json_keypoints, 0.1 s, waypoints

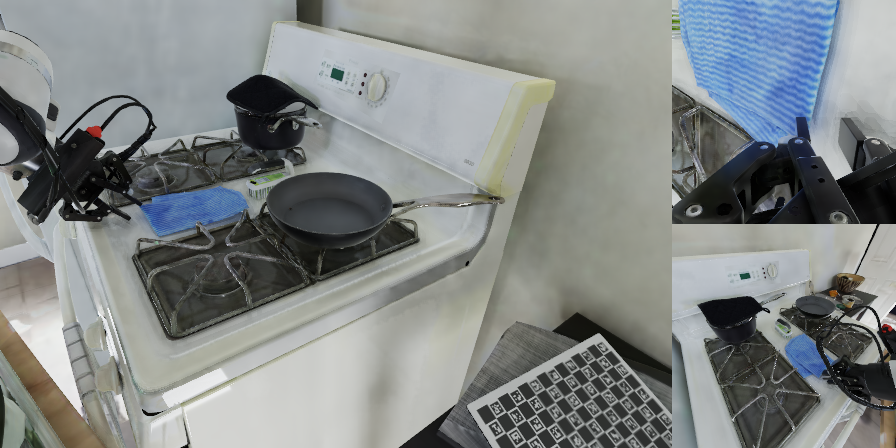R 336 230 27, 63 -5 -77, -77 7 -63, 29. Camera 67 -472 415, 66 53 -53, 65 -76 3
{"arm": {"points": [260.1, 236.4, 119.4, 354.7, 228.1, 42.1, 316.9, 231.6, 11.0]}}

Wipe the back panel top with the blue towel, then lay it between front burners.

{"arm": {"points": [256.3, 234.9, 171.9, 349.2, 227.6, 92.2, 309.5, 230.3, 61.5]}}
